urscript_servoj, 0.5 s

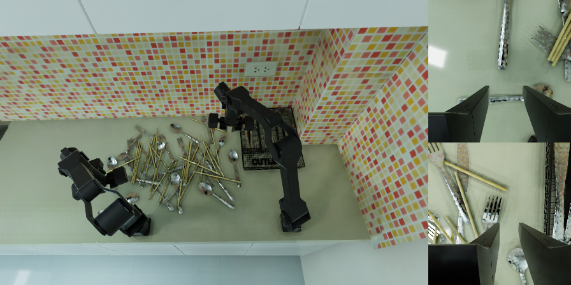R joints 29 119 101 -63 0 34, 381 -73 88, 13 6 -99, -8 -99 -7, 20. L joints 46 70 44 -62 3 26, 133 409 72, 7 0 -100, 35 -94 2, 36. Camera -192 -15 896, 54 1 -84, -2 -100 -3
servoj([0.5044, 2.0793, 1.7564, -1.1038, 0.0083, 0.5854]) # right
rq_move(196) # right
servoj([0.8081, 1.2136, 0.7671, -1.0764, 0.0439, 0.4475]) # left
rq_move(149) # left

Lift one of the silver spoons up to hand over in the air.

servoj([0.8215, 2.2346, 1.9569, -1.2305, 0.1285, 1.0186]) # right
rq_move(147) # right
